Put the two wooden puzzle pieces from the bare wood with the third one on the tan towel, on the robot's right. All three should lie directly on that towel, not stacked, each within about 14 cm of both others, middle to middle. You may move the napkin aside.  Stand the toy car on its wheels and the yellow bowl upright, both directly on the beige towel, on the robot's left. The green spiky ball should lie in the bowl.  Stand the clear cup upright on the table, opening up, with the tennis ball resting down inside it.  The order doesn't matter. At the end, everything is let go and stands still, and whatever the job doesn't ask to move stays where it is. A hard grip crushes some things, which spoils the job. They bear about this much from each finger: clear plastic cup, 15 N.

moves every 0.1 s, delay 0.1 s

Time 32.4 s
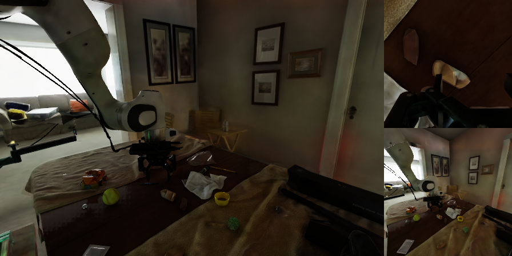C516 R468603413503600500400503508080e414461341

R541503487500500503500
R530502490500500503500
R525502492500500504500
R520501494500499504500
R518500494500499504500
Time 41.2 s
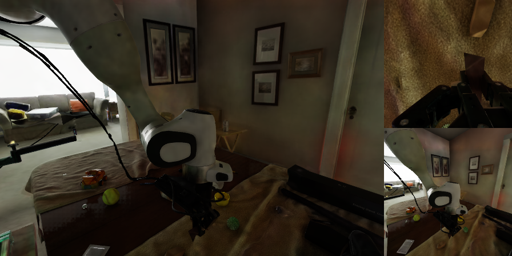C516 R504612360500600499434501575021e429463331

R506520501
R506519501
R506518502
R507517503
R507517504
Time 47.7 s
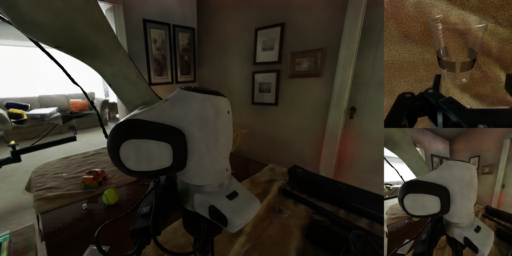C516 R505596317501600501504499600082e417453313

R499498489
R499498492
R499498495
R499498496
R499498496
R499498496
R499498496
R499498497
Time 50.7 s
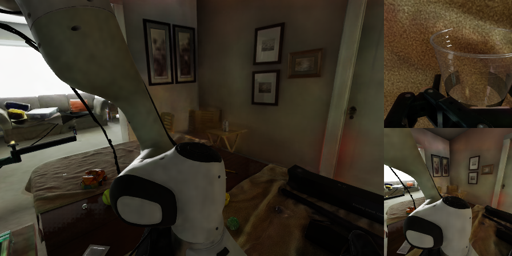C516 R500618314498600500508500600082e432462320

R473503506500520497500
R470501509500525497500
R468499511500527497500
R468499511499529497500
R469499512499529497500
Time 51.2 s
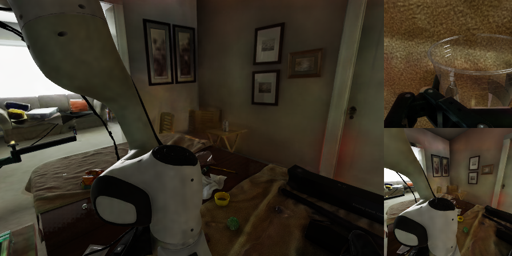C516 R490620316498600501533500594082e429460321

R471498513499530497500
R473498515499530497500
R474498516499530497500
R475497519499526497500
R475497521499522497500
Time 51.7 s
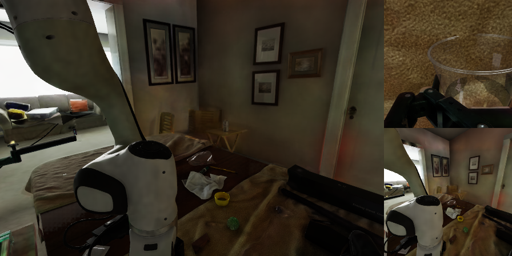C516 R479620323497600501564501577082e423458324

R474497524499515497500
R473497526499509497500
R473496528499510496500
R472496530499513496500
R473496533499519496500
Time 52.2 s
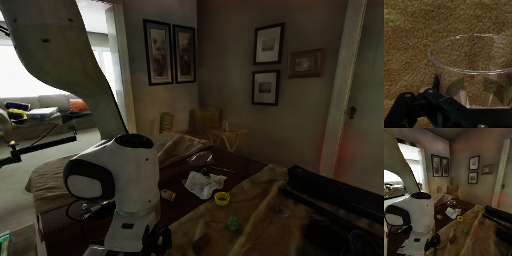C516 R469619334497600501576502565082e417456328

R475497534499523496500
R479497535499526496500
R482497535499528497500
R486497537499525497500
R488497540499521497500
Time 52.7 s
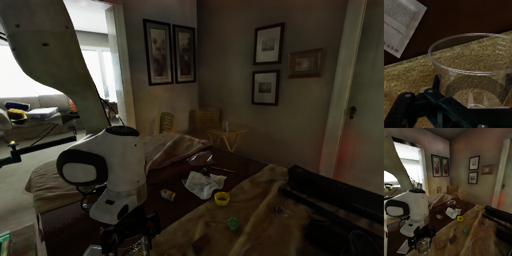C516 R459619349497600500591502542082e410455333

R493498530500514497500
R495499532500508498500
R496500534500505498500
R499501530500503499500
R497503535
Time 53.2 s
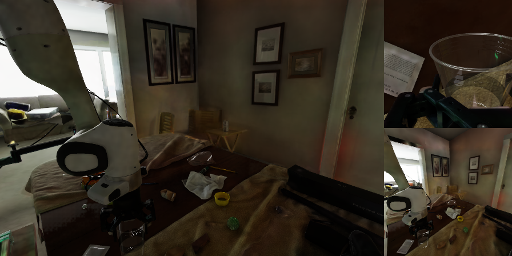C516 R454617363499600501596500528082e404455337

R496504538
R497505534
R496506537497501499500
R496507539497501498500
R498507535497501498500
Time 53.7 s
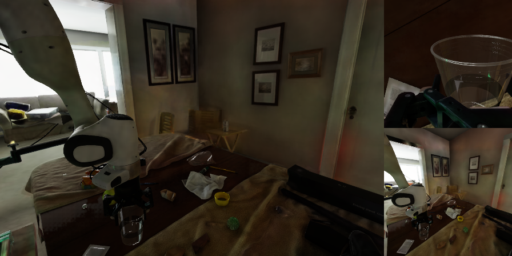C516 R449616376499600502596501528082e400456341

R498507534
R500508530
R501508526
R502507523
R503507517
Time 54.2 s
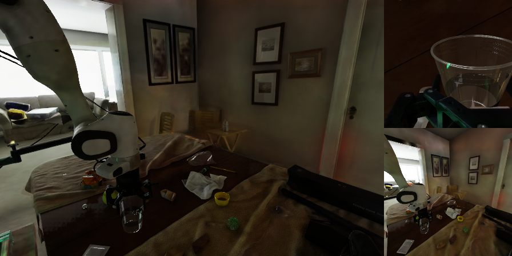C516 R446616388499600502596501527082e397458345

R503507514
R503507512
R503507512
R503507512
R503507512
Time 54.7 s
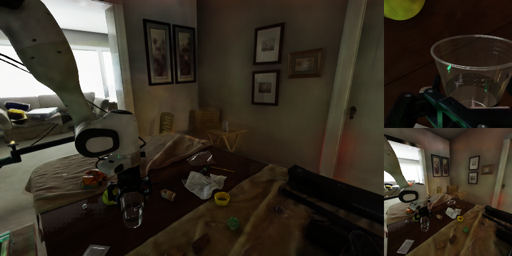C516 R445616393499600501596501527082e395459347

R503507512
R503507509
R504507506
R504507504
R504507502
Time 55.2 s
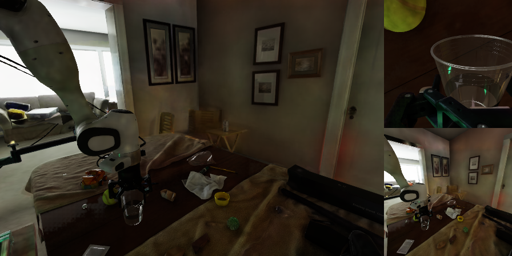C516 R445616396499600501596500527082e395460349

R504507502
R504506501
R503505500
R502505500
R502504499
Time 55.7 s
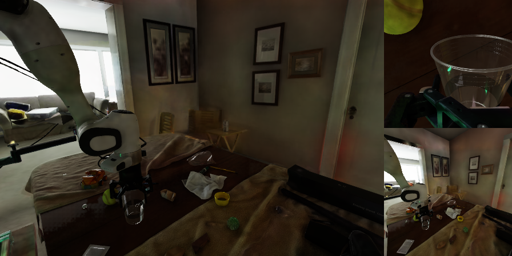C516 R445617397500600500596500527082e394460350

R502503499
R502503499
R502503499
R501503499
R501502498
R501502498
R501502498
R501502498
R501502498
R501502498
R501502498
R502500494500500500506
R504498490500500500506
R503477490500500500505
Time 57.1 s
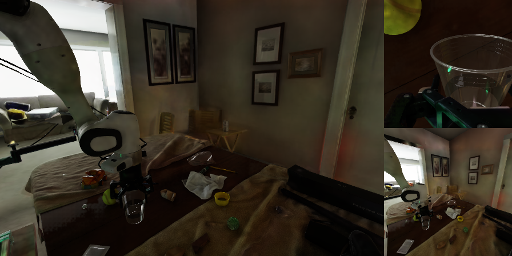C516 R446618396500600499596500527086e394460350

R501455493
R497434497
R489421500504500503500
R491432508505494505500
R497449514506488507500
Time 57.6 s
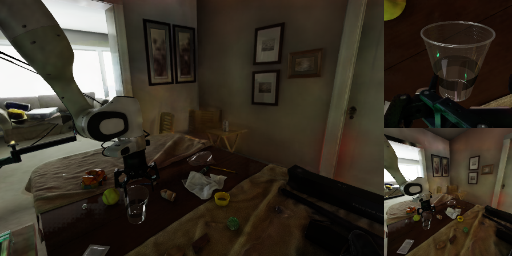C516 R452603396506600495596496528088e392456343

R507470521505483507500
R519484527503479505500
R519493524502482504500
R523501528501481503500
R526506531501479502500
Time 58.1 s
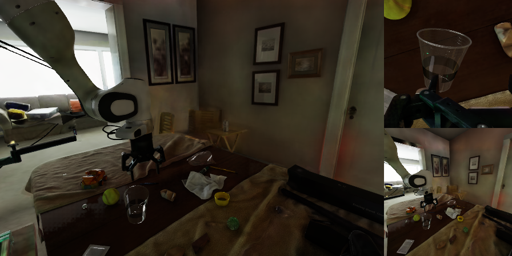C516 R458592403502600499589499545088e394453336

R520507526501482502500
R522511527501482502500
R520512526501482503500
R519512526502483503500
R514508520502488503500
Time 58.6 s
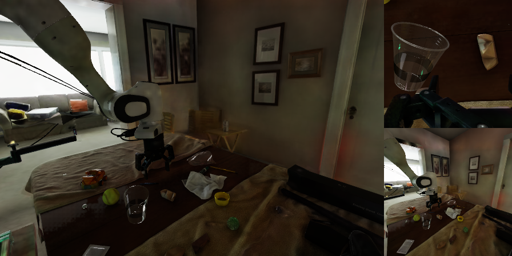C516 R467596411503600498577499563088e396459347

R511508518502489503500
R508507516503490504500
R506506516503490504500
R506505514503492504500
R505504513503493503500
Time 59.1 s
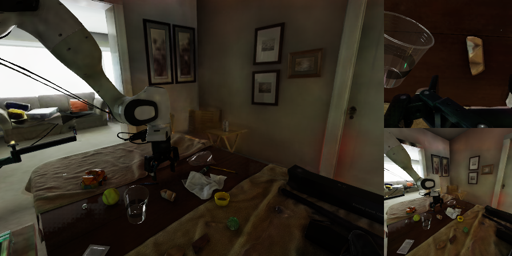C516 R472600415503600497569500572088e399464354

R504503513504493503500
R503503513504494504500
R503502512504494504500
R502501511504495504500
R500499509504496503500
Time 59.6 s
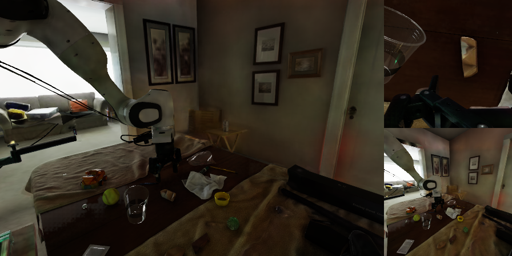C516 R475602418503600497564501577088e400467357

R498498508504497503500
R497496507504498503500
R496496506504498503500
R497495506504498503500
R496496506504498503500
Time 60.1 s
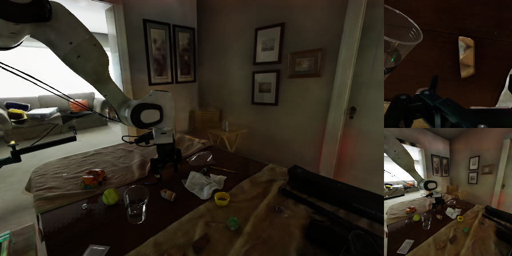C516 R475603418503600497563501578088e401468358

R497495505503499503500
R497495503503499502500
R497495501
R497496499
R497497499
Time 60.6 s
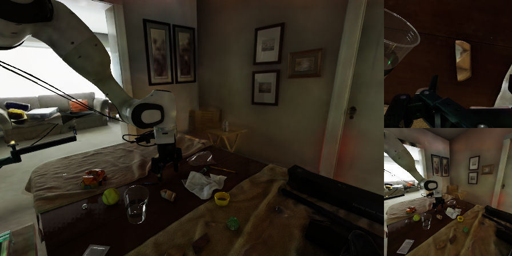C516 R475603420501600500562500579088e402468357

R497498498
R497500497
R497501496
R498501496
R499501498
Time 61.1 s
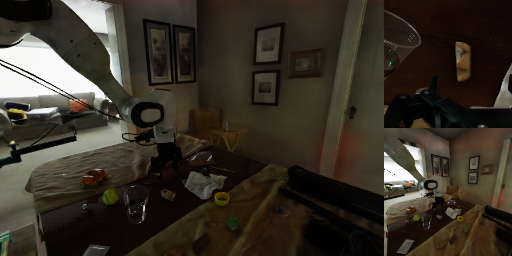C516 R475602420500600500562500579088e402467356

hold
hold
hold
hold
R501515501500499500463
R502528502500497500463
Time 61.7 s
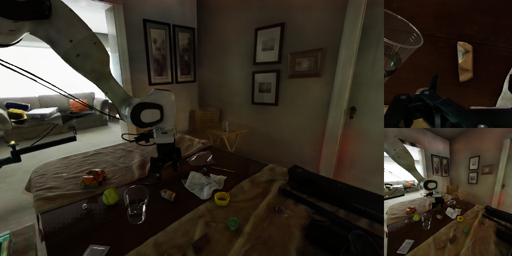C516 R474602419500600500562500579087e402467356

R503538502500497500467
R507536502499498498477
R510535502499499498487
R510531504
R511528507
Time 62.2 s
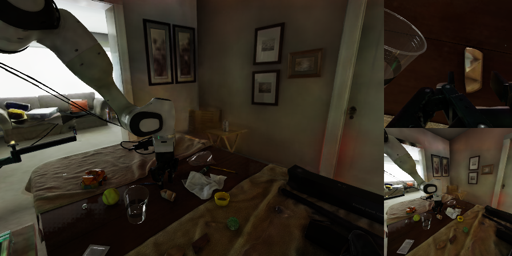C516 R472611418498600499559502580052e404470359

R512525507
R512522508
R511520507
R510518507
R510518506
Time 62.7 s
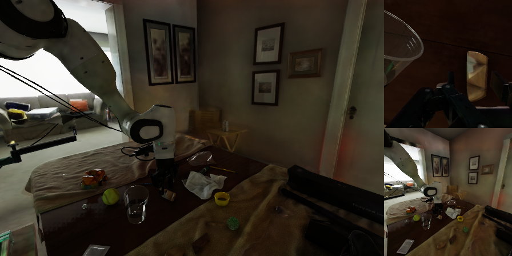C516 R472617418498600499559502581052e406474362

R510518505
R510518505
R510515505
R510513506
R510510506
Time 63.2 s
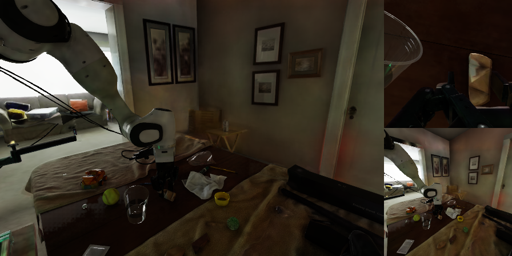C516 R472620418498600499559502581052e406475363

R510509506
R510509506
R510509506
R508509505
R506507504
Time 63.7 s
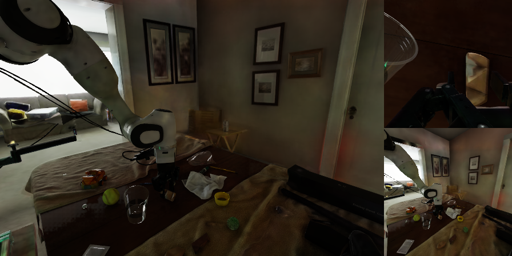C516 R473621419499600500559501580052e407476364

R503504502
R501501501
hold
R499497500
R499497500
